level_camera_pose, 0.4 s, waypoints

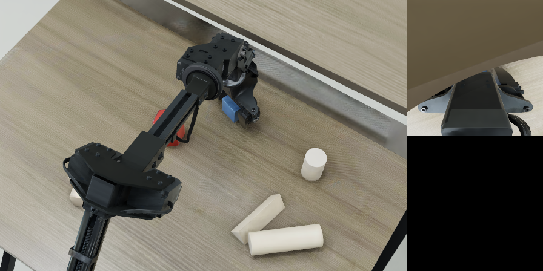R 46 824 506, 11 99 9, 60 1 -80, 55. Camera 844, 0 88 48, 100 0 0
R512706376511599509560501420055

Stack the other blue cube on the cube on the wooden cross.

R512706376512599509560500420018
